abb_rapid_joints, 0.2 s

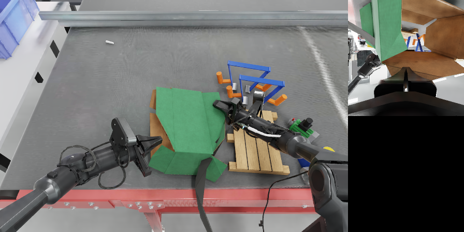R joints -9 101 -48 -64 -58 116, 439 -198 145, 73 66 -16, 0 24 97, 3. L joints -22 88 -46 71 -43 -51, 311 10 180, 40 -88 -26, 91 41 -1, 0. Camera 0 -9 746, 57 -5 -82, -10 -99 -1
T_ROB_R: MoveAbsJ [-9.4,100.6,-48.4,-64.2,-57.8,116.3], vmax, fine, tool0;
T_ROB_R: g_MoveTo 2.9;
T_ROB_L: MoveAbsJ [-22.4,88.3,-46.0,70.6,-43.2,-50.9], vmax, fine, tool0;
T_ROB_L: g_MoveTo 0.0;

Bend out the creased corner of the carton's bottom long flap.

T_ROB_R: g_MoveTo 0.0;
T_ROB_L: MoveAbsJ [-22.0,87.2,-50.2,71.8,-45.2,-53.9], vmax, fine, tool0;
